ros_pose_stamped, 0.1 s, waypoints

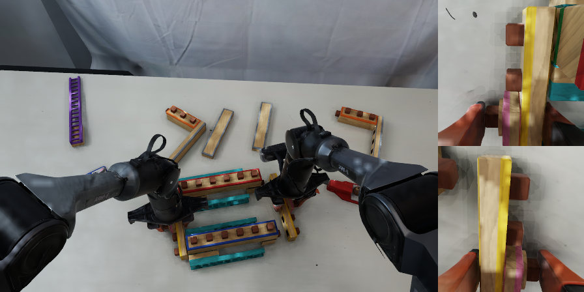R 333 -152 21, -10 0 -100, 30 -95 -3, 42. L 271 107 22, -2 -2 -100, 24 -97 1, 42. Camera -7 -9 758, 55 3 -83, 5 -100 0
right_pose: {position: {x: 0.3334, y: -0.1520, z: 0.0212}, orientation: {x: -0.987, y: -0.150, z: 0.049, w: 0.006}}
right_gripper: {position: 0.0420}
left_pose: {position: {x: 0.2709, y: 0.1067, z: 0.0218}, orientation: {x: 0.993, y: 0.121, z: -0.009, w: 0.007}}
left_gripper: {position: 0.0420}

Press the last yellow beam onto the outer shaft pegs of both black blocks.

right_pose: {position: {x: 0.3374, y: -0.1677, z: 0.0212}, orientation: {x: -0.990, y: -0.131, z: 0.051, w: -0.007}}
right_gripper: {position: 0.0000}
left_pose: {position: {x: 0.2710, y: 0.1066, z: 0.0218}, orientation: {x: 0.993, y: 0.119, z: -0.007, w: 0.007}}
left_gripper: {position: 0.0000}
